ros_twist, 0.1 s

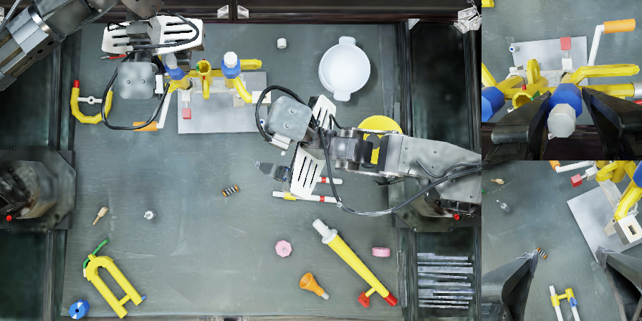R 74 -59 276, 16 66 -74, 93 -34 -10, 62. L 206 98 262, -25 -14 -96, -1 99 -14, 33. Camera 1 -5 857, 8 -2 -100, 0 -100 2

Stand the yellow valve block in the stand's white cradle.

right_twist: {linear: {x: 0.000, y: 0.000, z: 0.000}, angular: {x: 0.00, y: 0.00, z: 0.00}}
right_gripper: {position: 0.062}
left_twist: {linear: {x: -0.004, y: -0.002, z: -0.030}, angular: {x: -0.03, y: 0.00, z: -0.02}}
left_gripper: {position: 0.000}
